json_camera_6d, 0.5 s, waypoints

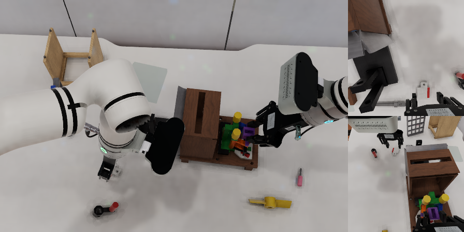R 161 31 744, -50 29 81, 17 -89 43, 28. L -130 98 766, -20 36 91, -33 85 -41, 46. Camera 776, 0 -46 -89
{"right": {"position": [0.161, 0.031, 0.744], "rotation": [-0.847, -0.355, -0.396, 0.173, -0.888, 0.427], "gripper": 0.028}, "left": {"position": [-0.130, 0.098, 0.766], "rotation": [0.923, 0.380, 0.055, -0.326, 0.853, -0.408], "gripper": 0.046}}

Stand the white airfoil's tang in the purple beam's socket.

{"right": {"position": [0.161, 0.031, 0.744], "rotation": [-0.847, -0.355, -0.397, 0.172, -0.888, 0.427], "gripper": 0.028}, "left": {"position": [-0.137, 0.112, 0.797], "rotation": [0.924, 0.379, 0.056, -0.326, 0.853, -0.408], "gripper": 0.047}}
